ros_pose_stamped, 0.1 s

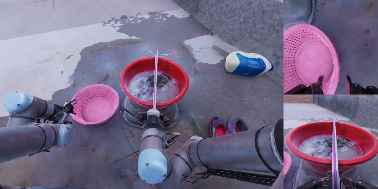R 352 -48 307, 86 -8 -50, -6 -100 5, 13. L 396 383 185, 34 -15 -93, -85 38 -37, 45. Camera -2 0 883, 62 1 -78, 1 -100 -1
right_pose: {position: {x: 0.3517, y: -0.0485, z: 0.3074}, orientation: {x: 0.867, y: -0.012, z: 0.497, w: 0.037}}
right_gripper: {position: 0.0133}
left_pose: {position: {x: 0.3961, y: 0.3833, z: 0.1849}, orientation: {x: -0.533, y: 0.825, z: -0.158, w: 0.101}}
left_gripper: {position: 0.0448}

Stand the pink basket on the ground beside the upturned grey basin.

right_pose: {position: {x: 0.3517, y: -0.0485, z: 0.3074}, orientation: {x: 0.868, y: -0.012, z: 0.496, w: 0.036}}
right_gripper: {position: 0.0417}
left_pose: {position: {x: 0.3962, y: 0.3833, z: 0.1848}, orientation: {x: -0.533, y: 0.825, z: -0.158, w: 0.101}}
left_gripper: {position: 0.0454}
